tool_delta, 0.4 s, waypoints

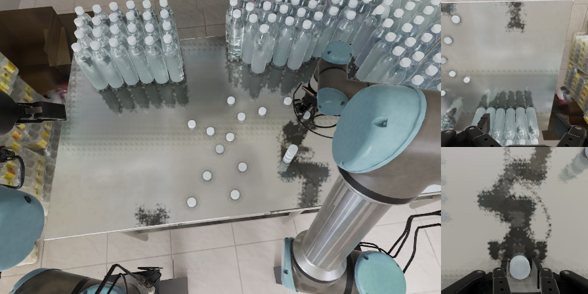R 304 851 527, 0 100 0, -99 0 -11, 36. L -369 453 279, -5 88 46, -99 0 -10, 87. Camera 866, -2 91 42, 100 2 0

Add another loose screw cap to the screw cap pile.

R500499483500500500479
